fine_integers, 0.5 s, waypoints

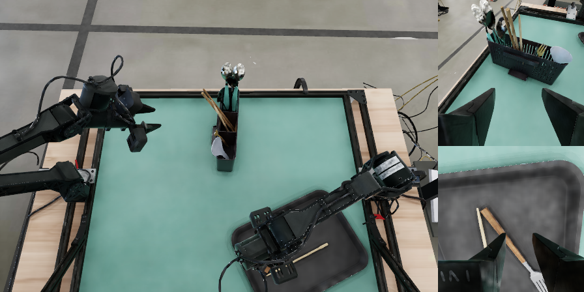R -175 -111 72, -3 3 -100, 95 32 -2, 29. L 156 206 221, 30 -75 -58, -93 -38 1, 50. Camera -298 21 1016, 42 0 -91, 0 -100 -1
-17486,-11070,7184,-18058,-25200,-169,2870,15621,20595,22123,20058,-13429,10239,4994

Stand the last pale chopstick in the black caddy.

-21453,-16392,6366,-17554,-27788,1469,2930,15631,20598,22122,20077,-13429,10226,5020
